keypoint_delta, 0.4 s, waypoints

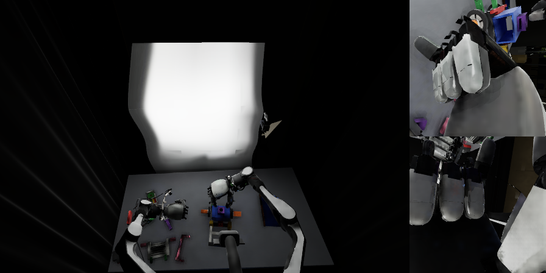R 74 1036 494, -4 77 -63, 100 0 -6, 45, tips 29 111 76, 33 40 82, 25 75 10, 40 75 -2, 55 74 -17. L -167 1146 542, 7 97 25, 96 0 -27, 23, tips 35 -99 69, 35 -48 71, 16 -73 11, 31 -72 -4, 44 -72 -18. Camera 1193, -1 71 71, 100 2 0

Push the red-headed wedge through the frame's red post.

R500526484492501503505501500t500499500i500501500 L502530504506500501493500501t500501500i500499500
